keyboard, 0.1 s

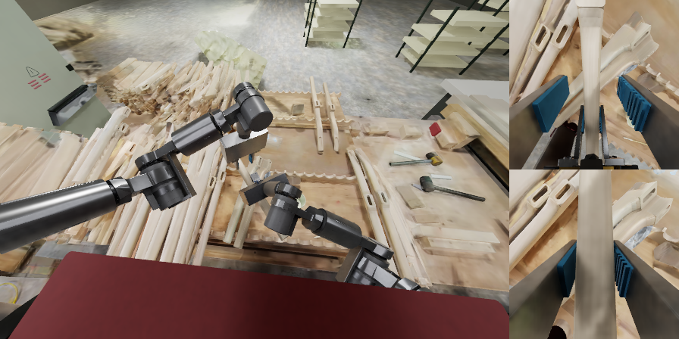R -7 565 317, -28 82 49, 88 1 48, 29. L -42 494 385, -6 99 13, 87 -1 49, 52. Base. Head 6 54. Camera 736, 0 81 58, 100 0 0

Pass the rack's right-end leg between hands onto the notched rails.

R> x29 L> x1
